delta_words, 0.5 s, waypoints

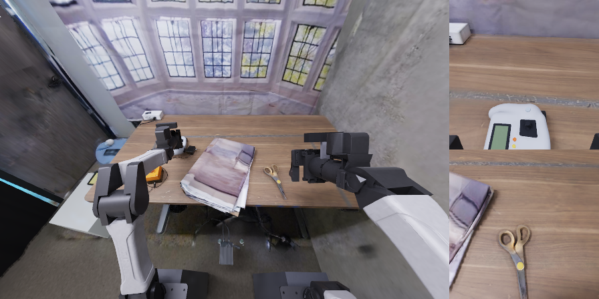R 267 424 266, 1 69 72, 100 -2 0, 74. L -285 551 570, -9 38 92, 100 0 10, 35. Camera 640, -1 73 68, 100 2 0

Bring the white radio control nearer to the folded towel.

R right 0 L down 32 away 12 tipnear 3 cw 1 tipright 1 close 1
